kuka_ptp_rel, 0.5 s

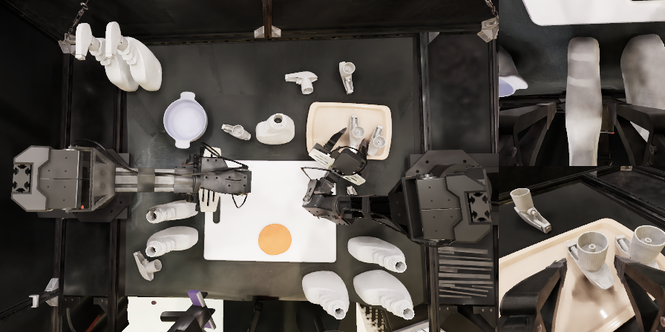R joints 6 33 30 -48 93 158, 135 -232 44, 82 -51 -26, -53 -85 0, 50. L joints 0 24 8 3 104 2, 20 202 92, 4 72 -70, -100 4 -1, 58. Camera 2 -16 856, 7 7 -100, 1 -100 -7

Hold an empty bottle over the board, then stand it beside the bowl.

R: PTP_REL {A1 -1.04, A2 -0.12, A3 1.12, A4 -0.89, A5 -1.00, A6 0.46}
R: GRIP(49.6)
L: PTP_REL {A1 0.11, A2 -0.32, A3 1.47, A4 0.08, A5 -1.15, A6 0.03}
